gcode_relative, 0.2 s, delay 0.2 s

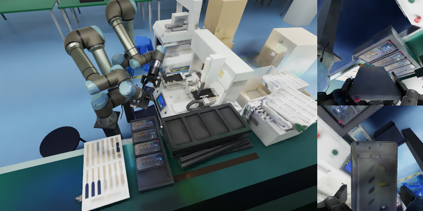R 299 -175 195, 19 58 -79, -95 31 0, 88. L 310 -137 224, -25 -75 -62, 92 -39 10, 76. Camera 442 -916 963, -5 66 -75, 100 7 0

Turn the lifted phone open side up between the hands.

T2 G91 G1 X-0.1 Y-0.3 Z-0.3 A-0.1 B-0.4 C-0.7 S36.4
